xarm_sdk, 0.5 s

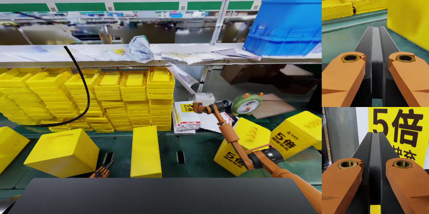R 757 -278 232, 77 1 -64, -64 -2 -77, 0. L 326 352 95, 88 -43 -21, -44 -90 -1, 0. Base. Camera 54 0 921, 71 1 -70, 0 -100 -1
right.set_servo_cartesian([756.8, -278.0, 232.0, -129.9, -0.3, -89.0])
right.set_gripper_position(0)
left.set_servo_cartesian([326.1, 352.1, 94.8, -177.7, -77.7, -28.1])
left.set_gripper_position(0)
base.move(0.0, 0.0, 0.0)

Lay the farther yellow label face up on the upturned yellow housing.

right.set_servo_cartesian([779.8, -281.8, 217.8, -129.9, -0.3, -89.0])
left.set_servo_cartesian([326.1, 352.0, 94.6, -177.6, -77.6, -28.2])
